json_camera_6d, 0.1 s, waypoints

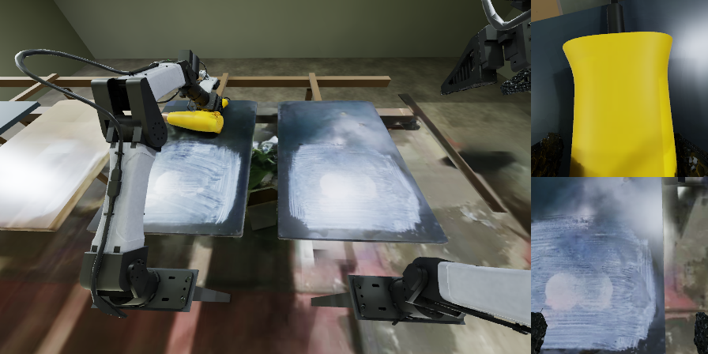R 345 -146 283, 4 10 99, 100 3 -4, 94. L -218 -287 746, 20 6 98, 95 24 -21, 69. Camera 453, -2 -58 -81
{"right": {"position": [0.345, -0.146, 0.283], "rotation": [0.031, -0.995, 0.094, 0.999, 0.027, -0.044], "gripper": 0.094}, "left": {"position": [-0.218, -0.287, 0.746], "rotation": [0.244, -0.970, 0.007, 0.949, 0.238, -0.208], "gripper": 0.069}}

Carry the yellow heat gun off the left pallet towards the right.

{"right": {"position": [0.345, -0.146, 0.283], "rotation": [0.031, -0.995, 0.094, 0.999, 0.027, -0.044], "gripper": 0.094}, "left": {"position": [-0.217, -0.296, 0.724], "rotation": [0.243, -0.970, 0.014, 0.950, 0.235, -0.208], "gripper": 0.040}}
